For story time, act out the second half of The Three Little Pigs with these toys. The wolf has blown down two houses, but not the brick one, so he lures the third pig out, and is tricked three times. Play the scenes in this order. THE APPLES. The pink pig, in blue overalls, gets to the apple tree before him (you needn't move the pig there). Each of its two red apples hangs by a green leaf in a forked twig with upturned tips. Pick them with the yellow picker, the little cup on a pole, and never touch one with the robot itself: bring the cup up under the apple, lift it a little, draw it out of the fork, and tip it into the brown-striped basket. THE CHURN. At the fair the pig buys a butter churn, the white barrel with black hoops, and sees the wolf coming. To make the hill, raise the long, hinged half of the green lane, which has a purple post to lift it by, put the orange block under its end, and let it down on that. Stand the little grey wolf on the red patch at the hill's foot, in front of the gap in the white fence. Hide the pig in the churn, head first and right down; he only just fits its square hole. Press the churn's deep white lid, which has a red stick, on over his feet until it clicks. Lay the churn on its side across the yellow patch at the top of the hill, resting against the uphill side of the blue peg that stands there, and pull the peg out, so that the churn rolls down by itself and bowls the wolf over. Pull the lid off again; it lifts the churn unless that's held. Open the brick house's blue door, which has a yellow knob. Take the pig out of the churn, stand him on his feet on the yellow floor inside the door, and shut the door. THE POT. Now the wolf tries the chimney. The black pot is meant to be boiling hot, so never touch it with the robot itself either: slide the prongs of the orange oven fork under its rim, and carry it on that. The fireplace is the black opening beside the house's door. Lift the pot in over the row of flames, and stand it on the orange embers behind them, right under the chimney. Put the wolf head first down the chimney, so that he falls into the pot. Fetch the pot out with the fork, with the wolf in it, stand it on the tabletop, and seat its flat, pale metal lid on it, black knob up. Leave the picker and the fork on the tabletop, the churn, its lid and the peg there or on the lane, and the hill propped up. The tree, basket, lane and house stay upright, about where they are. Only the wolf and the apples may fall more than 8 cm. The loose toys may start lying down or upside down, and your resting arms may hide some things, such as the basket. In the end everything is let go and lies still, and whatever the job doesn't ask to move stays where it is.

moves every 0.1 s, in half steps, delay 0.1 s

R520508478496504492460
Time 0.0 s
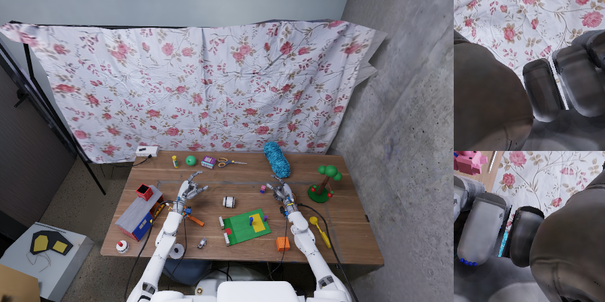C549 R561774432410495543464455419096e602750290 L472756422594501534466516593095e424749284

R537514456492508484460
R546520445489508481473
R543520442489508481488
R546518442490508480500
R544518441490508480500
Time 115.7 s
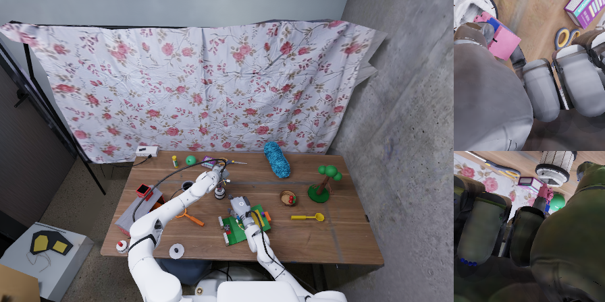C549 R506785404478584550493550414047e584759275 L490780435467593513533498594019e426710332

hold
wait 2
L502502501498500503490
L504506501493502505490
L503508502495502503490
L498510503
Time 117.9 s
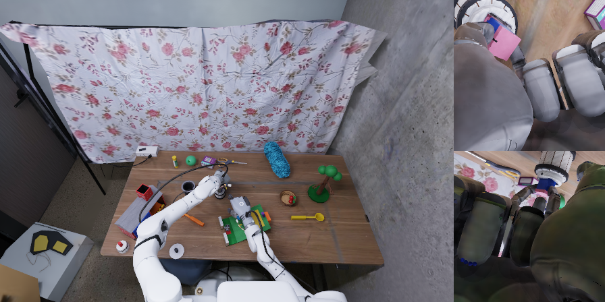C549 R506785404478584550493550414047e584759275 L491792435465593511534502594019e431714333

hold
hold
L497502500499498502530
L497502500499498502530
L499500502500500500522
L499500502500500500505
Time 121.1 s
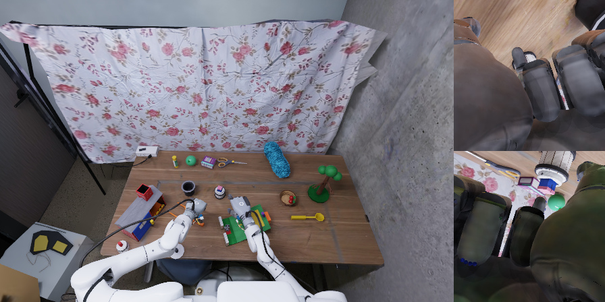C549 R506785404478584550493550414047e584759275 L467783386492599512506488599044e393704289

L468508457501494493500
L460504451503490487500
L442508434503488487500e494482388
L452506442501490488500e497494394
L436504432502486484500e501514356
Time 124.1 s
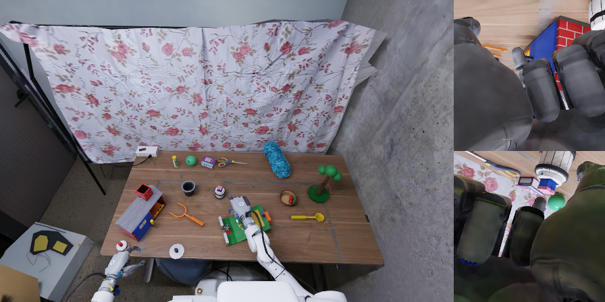C549 R506785404478584550493550414047e584759275 L396789337540584537446489583044e407707217

L423506498504486485500
L450506499502492491500
L452506503502492491500
L438504507504490488500
L429506505504488488500
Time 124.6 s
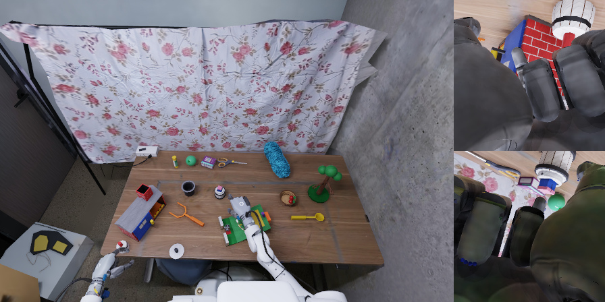C549 R506785404478584550493550414047e584759275 L381790337545578544437494577044e405711222

L452506506502492491500
L461504505501492493500
L462502506502494491500
L463502504502494494500
L471502505502494497500
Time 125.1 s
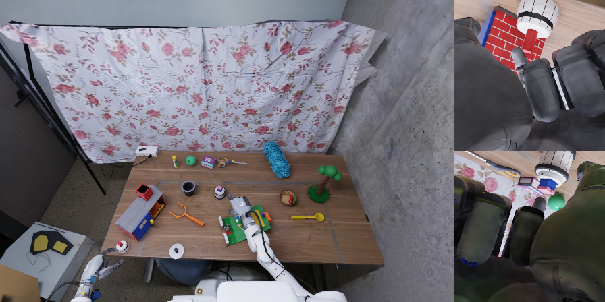C549 R506785404478584550493550414047e584759275 L370791337548574548431498573044e404716228

L479500504501496496500
L483500505
L483500505502498497500
L485500503
L485502503500498497500
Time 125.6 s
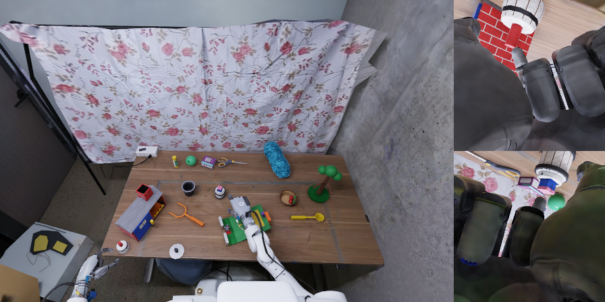C549 R506785404478584550493550414047e584759275 L365791338549571551429499570044e403719232

L485500503500498497500
L490498503
L496498502
hold
hold
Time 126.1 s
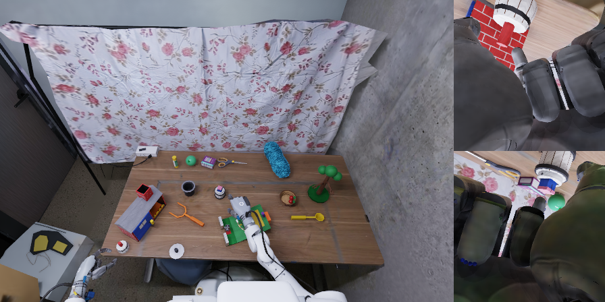C549 R506785404478584550493550414047e584759275 L363791338549571551428500570044e403720234

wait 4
L499500527
L496502553
L498504567
L499508566
L506514548
L512518533
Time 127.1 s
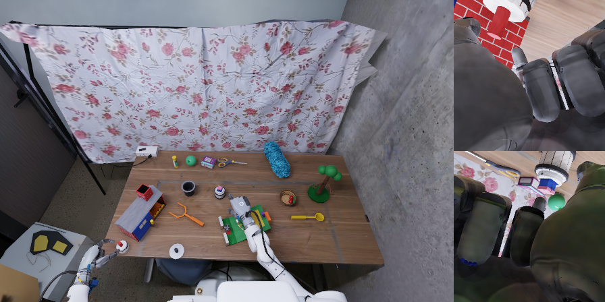C549 R506785404478584550493550414047e584759275 L363793351549570551428500570044e402723241

L515524520
L516524518
L509518507501498498460
L503508502501498498460
L500504497500500500485
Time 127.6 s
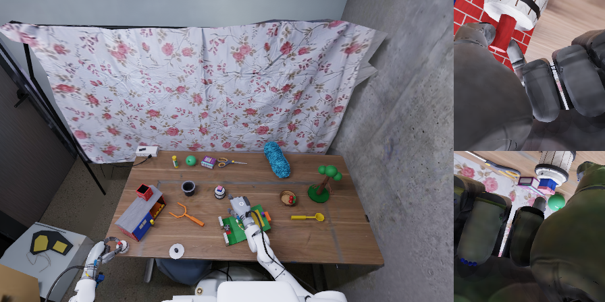C549 R506785404478584550493550414047e584759275 L365796355549570551428500570015e403726245

L500504497500500500489
L500504497500500500489
L501504498500500500489
L501486498
L501468498
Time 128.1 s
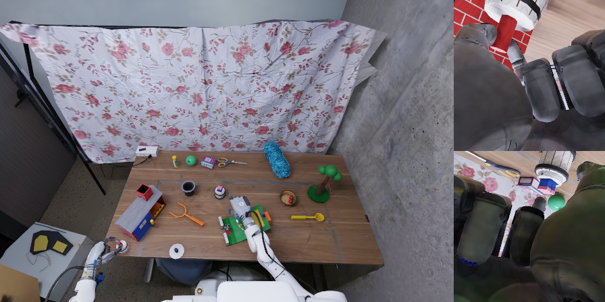C549 R506785404478584550493550414047e584759275 L365796355549570552428500569014e402725244

L500454497
L501452498
L501472498
L500488500
hold
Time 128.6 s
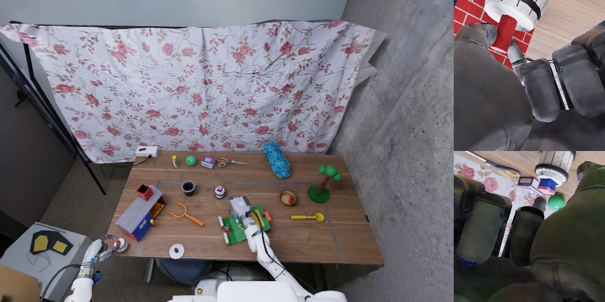C549 R506785404478584550493550414047e584759275 L366789355549570551428500570014e401720238

L499496502
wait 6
L529496495
L559492490500504500490
L576496481498506499490
L548498484
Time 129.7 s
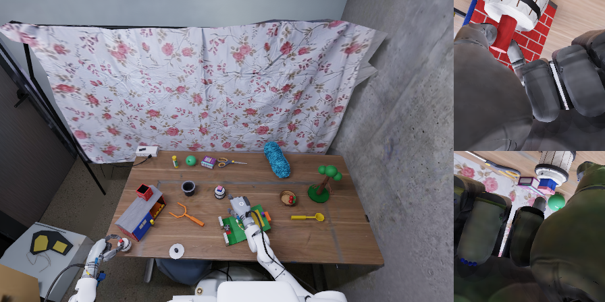C549 R506785404478584550493550414047e584759275 L373787354550570551429499571014e402718234

L548498484500502500490
L560494486500504500490
L575494483
L547496489
L549496490500504500490
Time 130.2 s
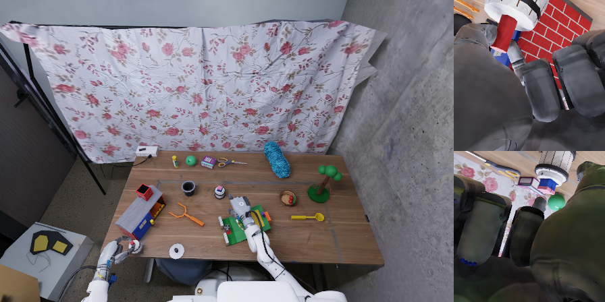C549 R506785404478584550493550414047e584759275 L387785351552570549431499573014e404714226

L559494493
L575492493500504500490
L548496494
L547496502500504500490
L558494507500504500490
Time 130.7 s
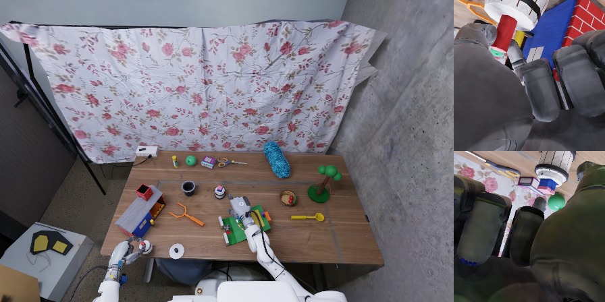C549 R506785404478584550493550414047e584759275 L401784351552570548434499575014e406712221

L577490509
L549496506500504500490
L550496511
L557494522500504500490
L575488528501506498490
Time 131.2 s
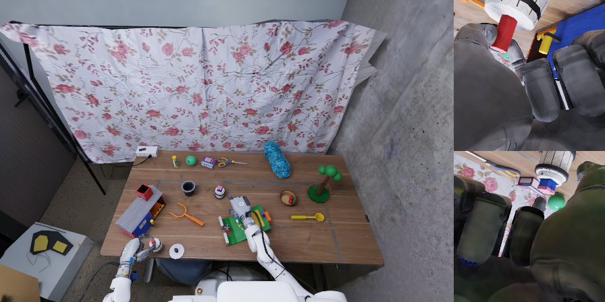C549 R506785404478584550493550414047e584759275 L414782353554570546436499577014e407711220

L547490522
L547490522501504498490
L555492531502504501490
L570488537502506501490
L547490524
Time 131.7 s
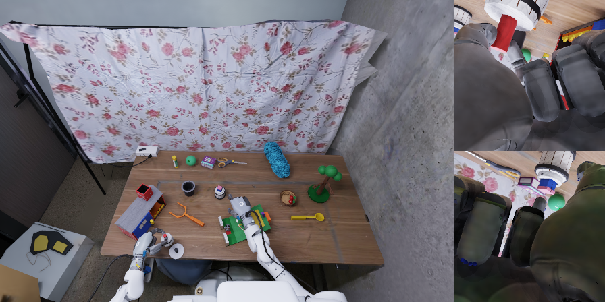C549 R506785404478584550493550414047e584759275 L429780360555570544439499579014e406714224

L546488526503504500490e503522515
L552492534500504500490e501528524
L566484542501506498490
L545488530
L544488532
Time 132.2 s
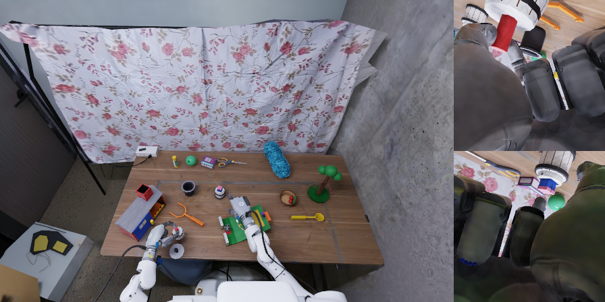C549 R506785404478584550493550414047e584759275 L441778367557570542442499581014e405719230

L549492541502504501490
L564484548503508500490
L542488533
L542488533
L548492543500504500490
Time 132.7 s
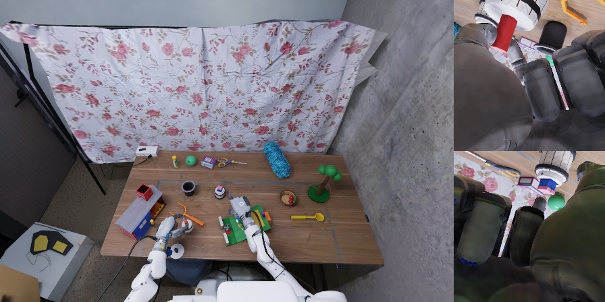C549 R506785404478584550493550414047e584759275 L451777375558570541444498583014e404724238

L562484551503506500490
L541486535
L539486538
L543490549502504501490
L553484559503506500490
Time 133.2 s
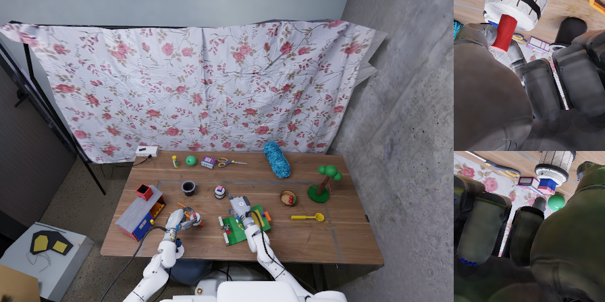C549 R506785404478584550493550414047e584759275 L463775386559570539446498584014e405731250

L533488542
L529490544503502500490
L535494556500504500490
L542488566
L527486547
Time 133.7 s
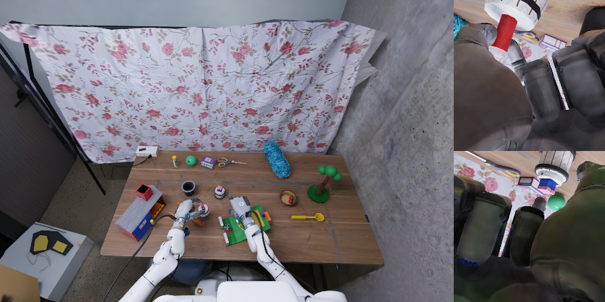C549 R506785404478584550493550414047e584759275 L471774397560570538449498586014e407736262

L527488547503502500490
L531494558
L537488570503504500490
L527488547
L524490547
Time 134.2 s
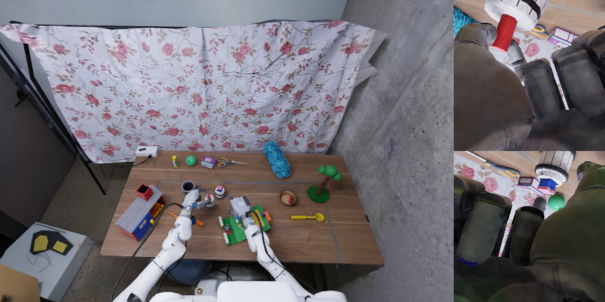C549 R506785404478584550493550414047e584759275 L478772410561570537451497587014e412741276

L531494558500502500490
L537488570
L524488547502502501490
L525488545502504501490
L527492549
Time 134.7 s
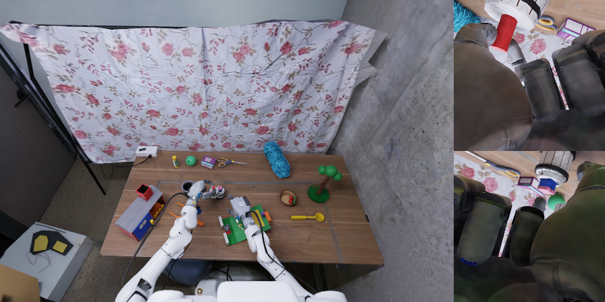C549 R506785404478584550493550414047e584759275 L485771423561570535453497588014e418743288

L529488551
L523490541501502498490
L520494533
L514502524
L510508516
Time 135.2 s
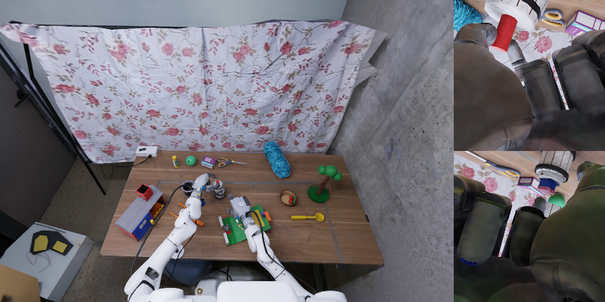C549 R506785404478584550493550414047e584759275 L489770432562570535454497589014e423743297

L507514511
L507512511
L508510509
L507508511
L507508511500502500490
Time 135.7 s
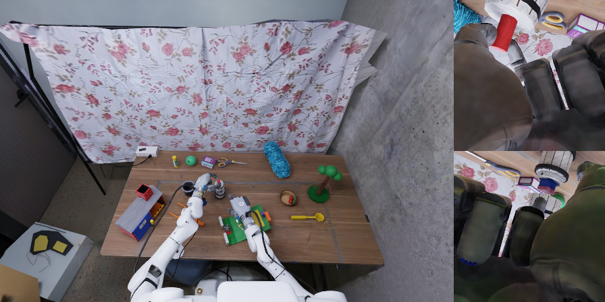C549 R506785404478584550493550414047e584759275 L490773434562570535454497589014e425744298

L505504507
L503500502
L504498501
L504498501
L504498501
L504498501
L503498502
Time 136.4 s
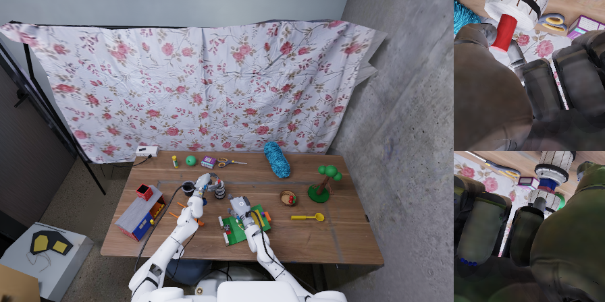C549 R506785404478584550493550414047e584759275 L491774434563570534454497589014e425744299

hold
hold
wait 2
L500506500497502500490
L502514501494504501490
L499520502
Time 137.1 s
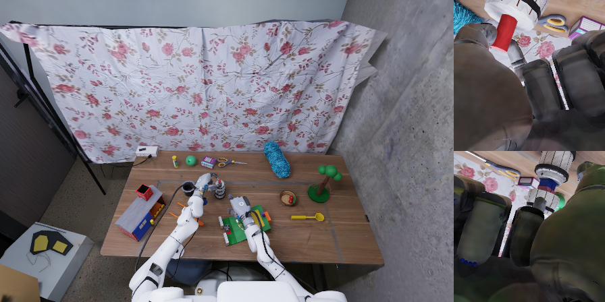C549 R506785404478584550493550414047e584759275 L491774435563570533455498589014e426744300

L496520502
L499524502
L500524500
L498516499
L498514499
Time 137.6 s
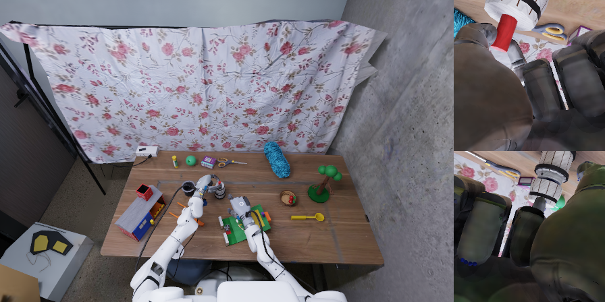C549 R506785404478584550493550414047e584759275 L491779435563571532456499590014e427744300

L498516499
L500518497
L500518497
L500520497
L498522499
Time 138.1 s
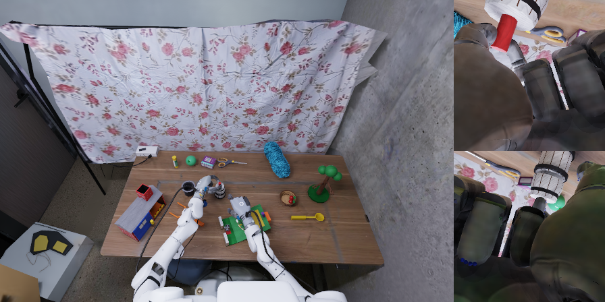C549 R506785404478584550493550414047e584759275 L491782435563571532456499590014e427744300

L500516497
L498512496
L498508496
L500508497
L500508497
L498508496
L498506496
L500506497
L498506499
L498506499
L498506499
L498506499
L498506499
L498506499
L498504499
L498504499
L498506499
L498488499
L498470499
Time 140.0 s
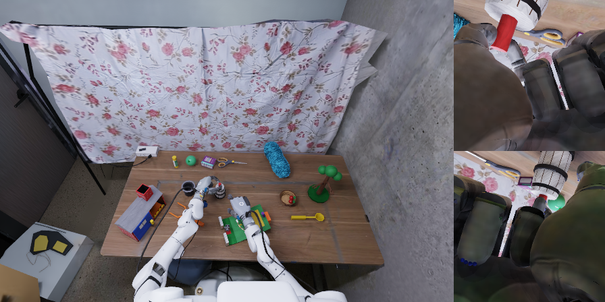C549 R506785404478584550493550414047e584759275 L491783435563571532456499590014e428744300

L498456499
L499442504
L501450508
L500464510
L500474510
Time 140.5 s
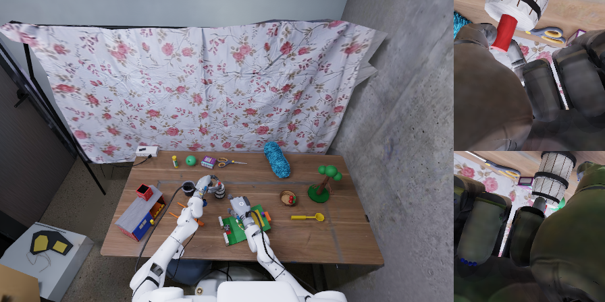C549 R506785404478584550493550414047e584759275 L491779434563572530456501590014e426744300

L500474510
L501474508
L501474508
L499480507
L501488506
L500492503
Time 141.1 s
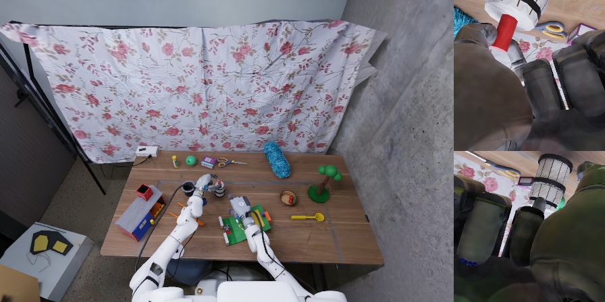C549 R506785404478584550493550414047e584759275 L491776435563571531456499590014e426744300

L502496501
hold
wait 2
R528486499492490501500
R556474501482482501500
R563468514491488498500
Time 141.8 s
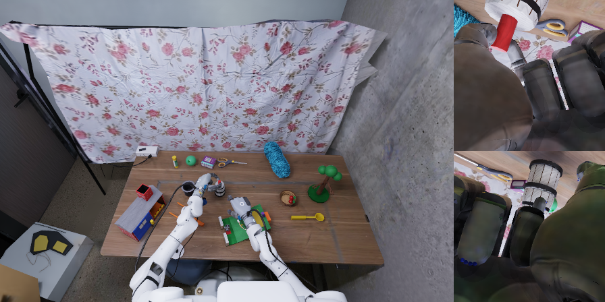C549 R509784402473587541500542409047e589758276 L491776435563571532456499590014e426743300

R560462514493488499500
R560470501483482502500
R559470513490488500500
R560468517491488498500
R562470505482482501500
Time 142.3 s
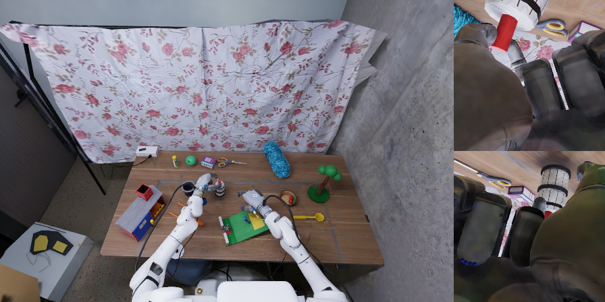C549 R520778402466591526512531406047e603752283 L491776435563571532456499590014e426743300

R560472514488488499500
R562470518491488498500
R562472505484482500500
R560474514488490499500
R560472517488488499500
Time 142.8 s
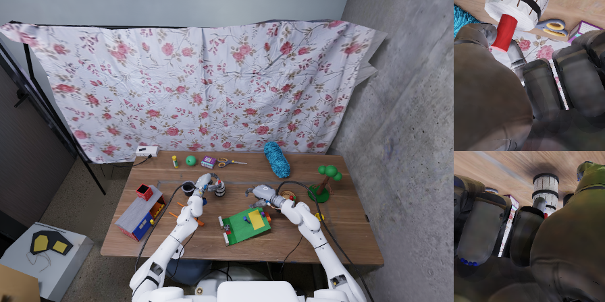C549 R533772403463592509524519405047e612744290 L491776435563571532456499590014e426743300

R560470504483480502500
R559474516490490500500
R530486516 L518484484505504507490
R506498502 L539470467512508514490
L553464455513512516490
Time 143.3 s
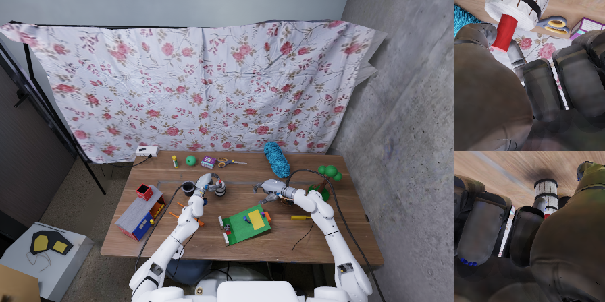C549 R543767404462592498532511406047e617738298 L493773433561572533457495590014e425743300

L536482464507508511490
L533482465507508511490
L538476461509510515490
L552468454512512514490
L535480469507508511490
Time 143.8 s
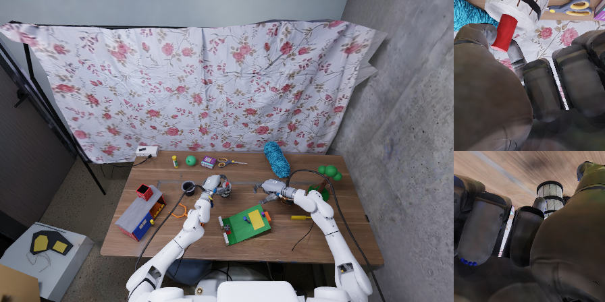C549 R543767404462592498532511406047e617737298 L504766424555576535466481592014e423743298

L533480468509508512490
L538474461513510516490
L553466452515514517490
L532482469507508511490
L530486468509508512490
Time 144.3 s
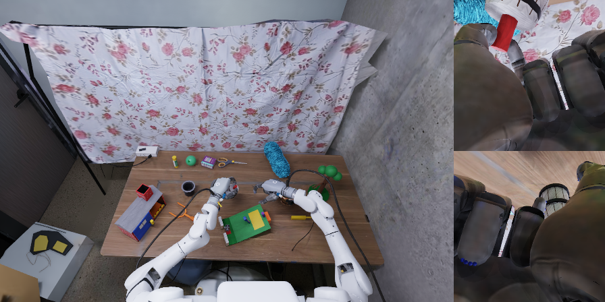C549 R543767404462592498532511406047e617737298 L514759415549578539477468592014e422742298

L537484460514512518490
L542484459513514516490
L539488457514514518490
L541492451519516525490
L531496464512512514490
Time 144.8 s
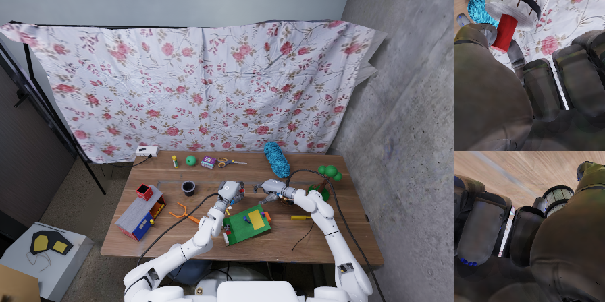C549 R543767404462592498532511406047e617737298 L523755406540580545493454588014e420740299

L530502462510512516490
L532500456517514524490
L543500445520518526490
L542506447520520526490
L538512449520520526490
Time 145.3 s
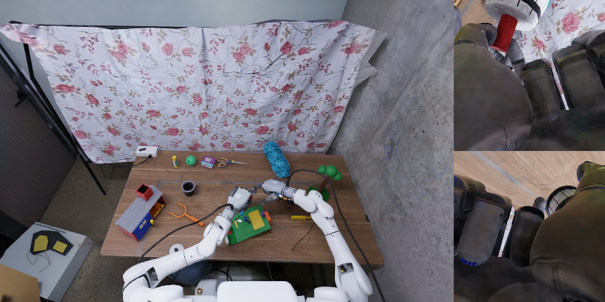C549 R543767404462592498532511406047e617737298 L533754394531579554517440578014e419739300

L534514450520518526490
L531520451519518525490
L530522450520518526490
L523528455520518526490
L519534456520518526490e491488508
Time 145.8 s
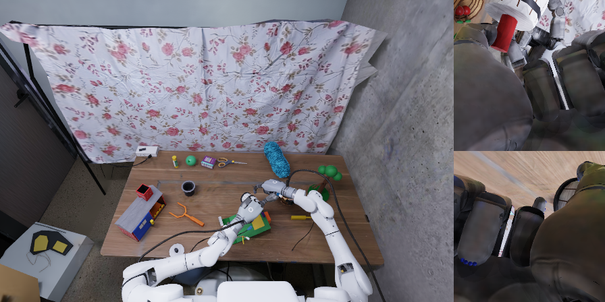C549 R543767404462592498532511406047e617737298 L542757382523573565544433560014e418737301

L510546462520516526490e491488505
L506556464519518528490
L503568464519518528490
L496570469520516526490
L494548482510510516490
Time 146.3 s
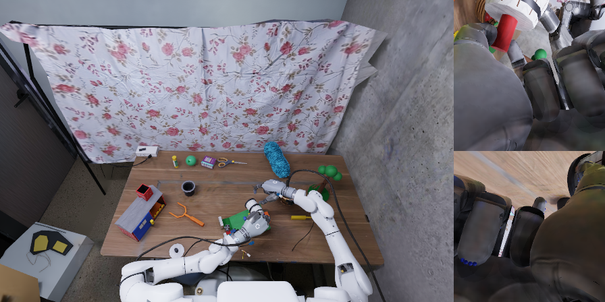C549 R543768404462592498532511406047e617737298 L544770373518563575568436537014e416736301

L493542487509508515490
L494538488513508516490
L494544482510508516490
L494530488507506511490
L494524495503504505490
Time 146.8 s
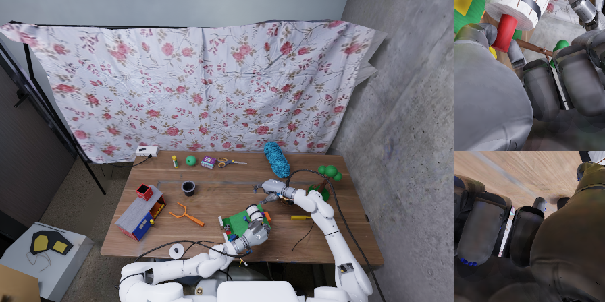C549 R543767404462592498532511406047e617737298 L544779369517559579577442526014e416736301

L494522501
L494524501
L498520499502500501490
L500518497
L500516497
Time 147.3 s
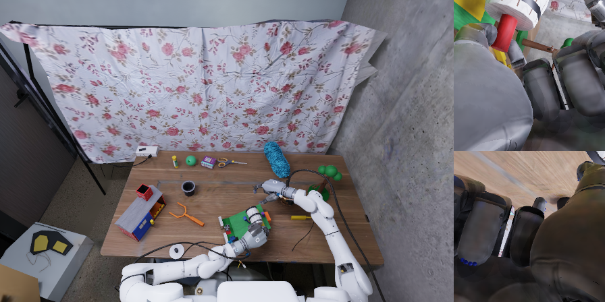C549 R543767404462592498532511406047e617737298 L543784369517558580579443524014e416736300

L500516497500500503490
L500512497
L498506499
Le500506490
Le500506490
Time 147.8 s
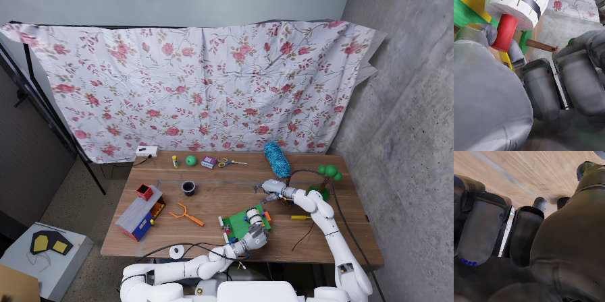C549 R543767404462592498532511406047e617737298 L543786368516558580580445524014e417737300

hold
hold
hold
L500510497504506501490
L500518497507510501490
L494526501503506502490
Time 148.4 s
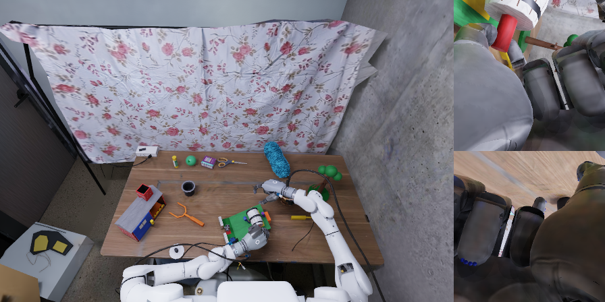C549 R543767404462592498532511406047e617737298 L544786368519556581580443520014e417738299

L496522502
L500516500
L500516500
L498518499
L498518499
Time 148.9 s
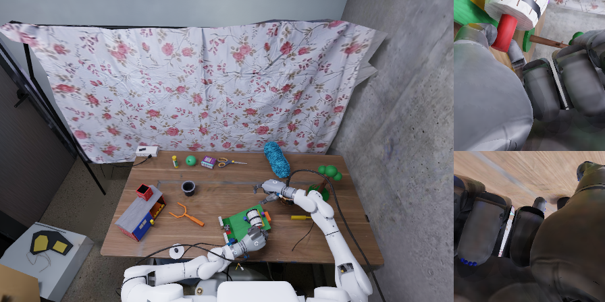C549 R543767404462592498532511406047e617737298 L543791368520555581581444519014e418739299

L498512499500500500531
L498506499500500500531
L500504500500500500521
L497506500
L497506500
